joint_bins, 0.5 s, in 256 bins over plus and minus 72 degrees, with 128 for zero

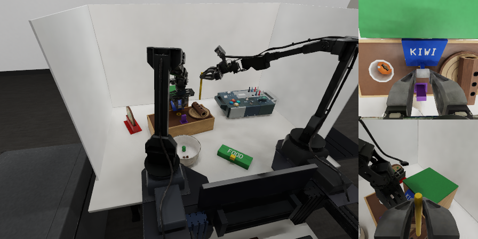R joints 25 3 22 -96 -30 81, 416 24 311, 45 79 -41, 87 -50 0, 11. L joints -24 16 15 6 49 -35, 403 145 146, 19 1 -98, 14 -99 2, 23. Camera -402 323 664, 79 -17 -59, -21 -98 0

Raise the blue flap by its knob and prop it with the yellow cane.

128 128 128 128 128 128 0 133 134 104 118 161 138 47
